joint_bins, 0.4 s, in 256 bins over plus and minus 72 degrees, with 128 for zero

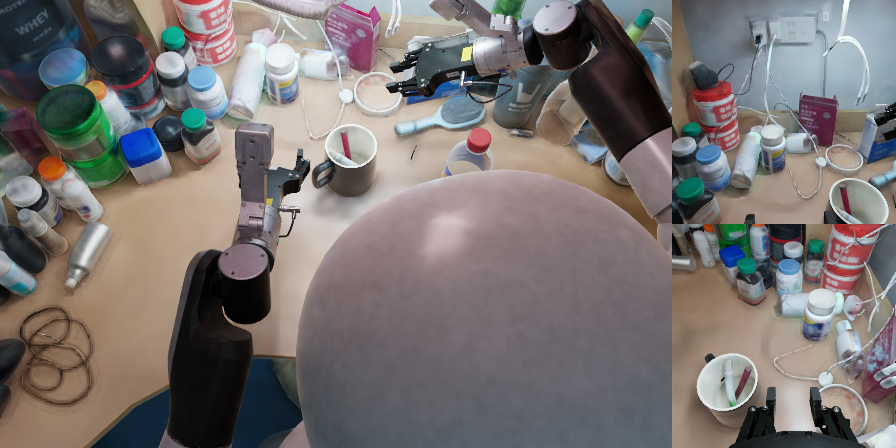R joints 60 43 -51 -61 36 19 59, 598 -173 182, 37 77 -53, 90 -43 0, 33. L joints -8 10 26 -120 -22 53 19, 494 54 194, 88 -30 -38, -32 -95 -1, 67. Camera 22 83 968, 40 -11 -91, -25 -97 0

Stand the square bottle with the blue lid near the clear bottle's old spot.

128 128 128 128 128 128 128 127 124 120 108 141 126 136 140 248
